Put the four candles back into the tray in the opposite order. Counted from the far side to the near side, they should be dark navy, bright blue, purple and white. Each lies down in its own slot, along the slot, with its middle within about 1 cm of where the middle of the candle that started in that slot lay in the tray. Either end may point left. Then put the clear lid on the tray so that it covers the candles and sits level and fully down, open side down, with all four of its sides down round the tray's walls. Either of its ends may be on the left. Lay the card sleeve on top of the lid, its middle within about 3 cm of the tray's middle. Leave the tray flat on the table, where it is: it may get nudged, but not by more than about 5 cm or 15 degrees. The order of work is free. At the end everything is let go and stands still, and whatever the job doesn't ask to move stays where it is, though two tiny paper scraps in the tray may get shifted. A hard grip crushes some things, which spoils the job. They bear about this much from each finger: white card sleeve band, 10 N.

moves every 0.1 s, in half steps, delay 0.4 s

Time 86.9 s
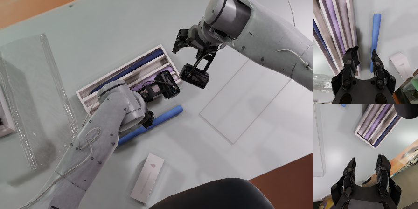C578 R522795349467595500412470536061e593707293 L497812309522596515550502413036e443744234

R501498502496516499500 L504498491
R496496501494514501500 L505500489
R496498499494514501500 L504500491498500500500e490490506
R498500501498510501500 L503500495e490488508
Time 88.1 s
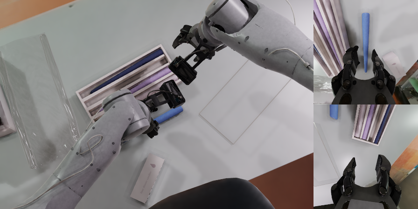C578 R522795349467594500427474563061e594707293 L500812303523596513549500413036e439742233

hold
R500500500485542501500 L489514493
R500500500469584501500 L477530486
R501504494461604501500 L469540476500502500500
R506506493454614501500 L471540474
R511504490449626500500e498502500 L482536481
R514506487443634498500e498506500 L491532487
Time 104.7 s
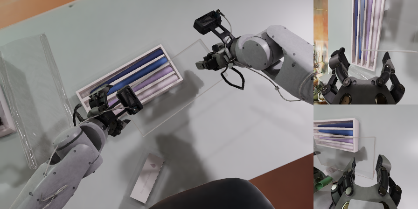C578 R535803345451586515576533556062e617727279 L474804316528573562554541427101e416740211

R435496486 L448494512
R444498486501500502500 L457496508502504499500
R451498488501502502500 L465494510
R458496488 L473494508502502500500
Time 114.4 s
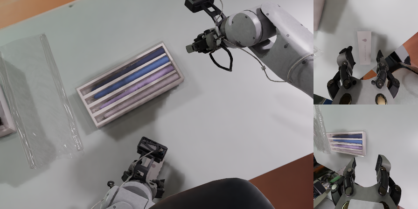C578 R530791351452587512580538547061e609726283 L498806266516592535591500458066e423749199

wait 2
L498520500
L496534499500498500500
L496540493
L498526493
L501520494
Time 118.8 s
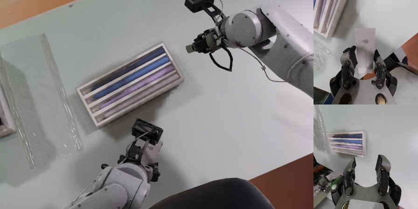C578 R530791351452587512580538547061e609726283 L495796277516593534591499459048e422746209

L487496579e504472552
L487498552
L490498549
L489498561
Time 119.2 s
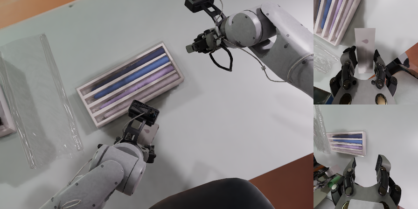C578 R530791351452587512580538547061e609726283 L493796288516593534591499459048e423744215

L487496577
L492496551e506478532
L490496549e506476534
L484498564
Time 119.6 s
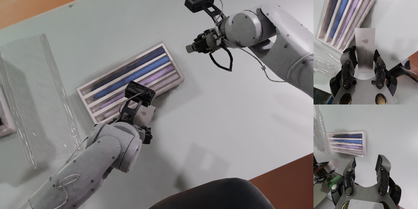C578 R530791351452587512580538547061e609726283 L491796299516593534591500459048e425740223

L483498576
L492496550
L491502547
L492508556
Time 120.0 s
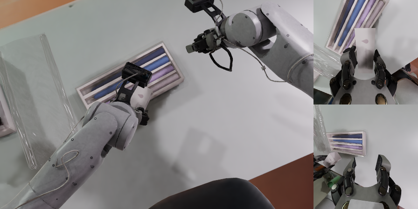C578 R530791351452587512580538547061e609726283 L489796311516593534591500459048e428737230

L490508557500500500500
L493506546
L494502525
L497510512
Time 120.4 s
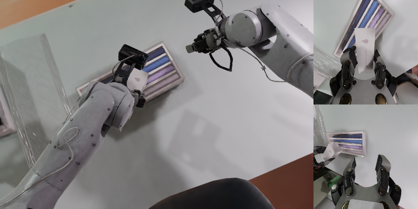C578 R530791351452587512580538547061e609726283 L487797322516593534591500459048e432735236

L500518508
L501522506
L500520502
L500516502
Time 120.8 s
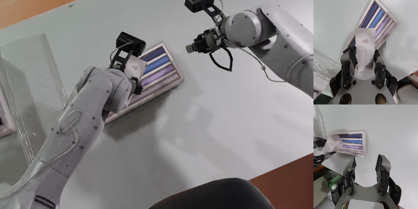C578 R530791351452587512580538547061e609726283 L485799329515593534591500459048e437733240

L500514502
L501516502
L500516502
L500514500
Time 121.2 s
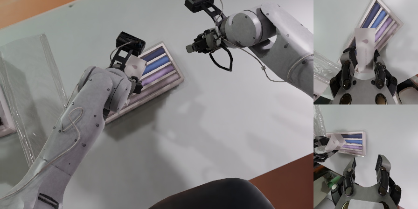C578 R530791351452587512580538547061e609726283 L485802331516592535591500459048e438734241

L500508500
hold
hold
hold
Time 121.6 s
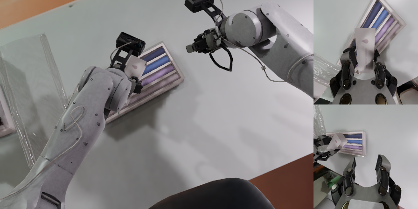C578 R530791351452587512580538547061e609726283 L485804331516592535591500459048e439734241

L502510500
L501518502
L500520502
L500516500
L500512498
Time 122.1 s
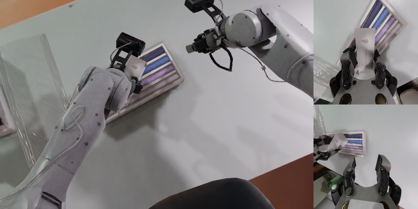C578 R530791351452587512580538547061e609726283 L485805332516592535591500459048e440735241

L500508498
L500504500500500500516
L500502500500500500516
L500502500500500500511
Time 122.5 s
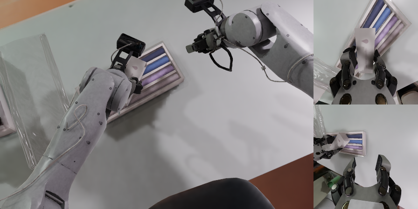C578 R530791351452587512580538547061e609726283 L485808332516592535591500459048e441735241

hold
hold
hold
hold
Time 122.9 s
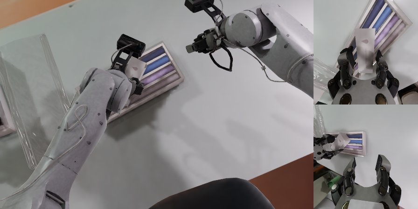C578 R530791351452587512580538547061e609726283 L485809332516592535591500459062e441735241

L500488500
L500476500
L496448501
L491426502
L476416496
L462418487
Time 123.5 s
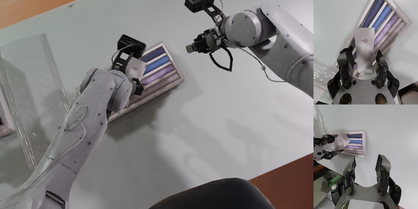C578 R530791351452587512580538547061e609726283 L485808331516593534591500458064e441735241

L443430480
L436440474
L437450472
L445458474
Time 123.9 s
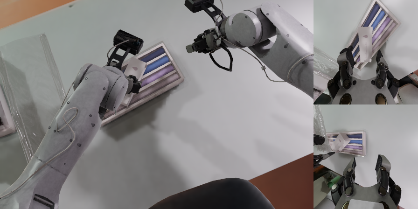C578 R530791351452587512580538547061e609726283 L483796329516593534591500458064e435732240

L468478486
L488492497
hold
hold
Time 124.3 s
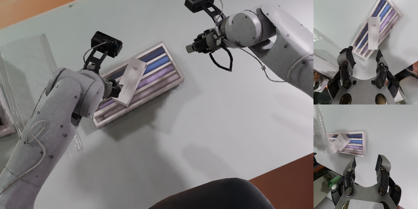C578 R530791351452587512580538547061e609726283 L471785324516593534591500458064e424729234

hold
hold
hold
hold
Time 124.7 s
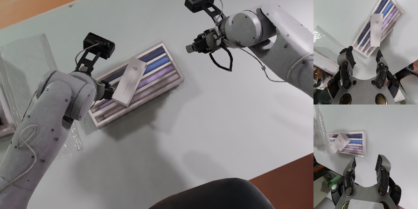C578 R530791351452587512580538547061e609726283 L468783323515593535591500459064e422728232

hold
hold
hold
hold
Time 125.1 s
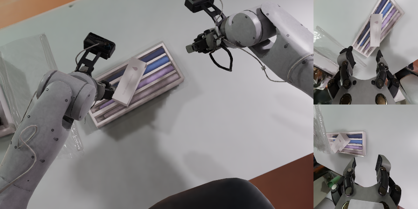C578 R530791351452587512580538547061e609726283 L468783323516592535591500459064e422728232

hold
hold
hold
hold
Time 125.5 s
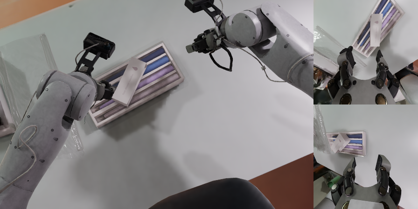C578 R530791351452587512580538547061e609726283 L468783323516592535591500459064e422728232

done
